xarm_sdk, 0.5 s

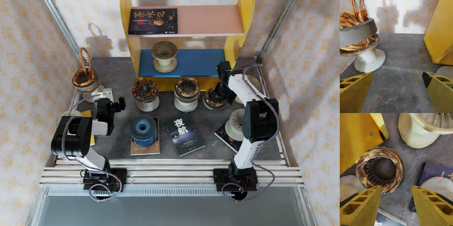R 377 -276 103, 21 -13 -97, -56 -83 -1, 56. L 388 316 88, 91 15 -38, 16 -99 -1, 93. Camera -177 -13 949, 48 1 -87, 0 -100 -1
right.set_servo_cartesian([377.5, -276.0, 103.0, -179.3, -14.2, -34.2])
right.set_gripper_position(512)
left.set_servo_cartesian([388.4, 316.5, 88.1, -177.8, -67.7, 7.0])
left.set_gripper_position(850)

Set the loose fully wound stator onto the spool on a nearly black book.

right.set_servo_cartesian([382.4, -285.1, 105.3, -180.6, -17.1, -36.7])
right.set_gripper_position(514)
left.set_servo_cartesian([388.4, 316.5, 88.1, -177.7, -67.8, 6.9])
